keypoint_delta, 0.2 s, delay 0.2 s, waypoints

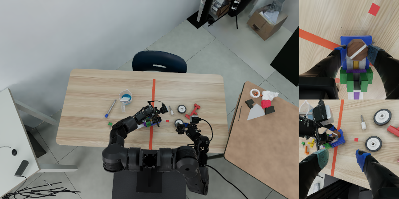R 181 1111 253, -39 67 63, 89 45 7, 44. L 42 1258 337, 26 96 8, 34 -1 -94, 31. Camera 1324, -1 94 35, 100 1 0

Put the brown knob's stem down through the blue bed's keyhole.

R501501500495497499503502500 L498499501488501533509500474
